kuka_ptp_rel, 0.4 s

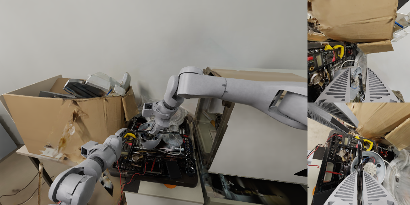R joints 32 -34 -82 -115 31 -73 36, 564 36 189, 35 28 -89, 93 -2 36, 13. L joints 82 -4 -5 -143 -92 18 39, 530 177 195, 93 -17 -33, 31 -13 94, 44. Base. Camera 45 31 644, 88 0 -47, 0 -100 1

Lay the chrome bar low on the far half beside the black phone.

R: PTP_REL {A1 0.80, A2 6.93, A3 -0.79, A4 8.11, A5 -2.27, A6 0.76, A7 -1.24}
R: GRIP(0.0)
L: PTP_REL {A1 -5.25, A2 -4.56, A3 8.27, A4 3.93, A5 3.92, A6 -6.07, A7 1.69}
L: GRIP(44.8)
